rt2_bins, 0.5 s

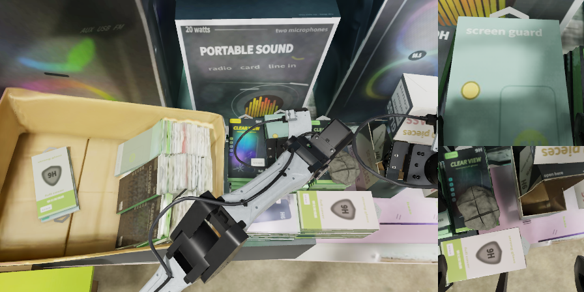R 271 -357 998, 48 -12 -87, -25 -97 0, 98. L 428 -183 813, 67 1 -74, 7 -100 5, 98. Camera 48 23 1537, 47 -3 -88, -5 -100 0

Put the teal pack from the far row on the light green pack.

0 128 128 128 128 128 128 0 129 130 124 129 131 129 0
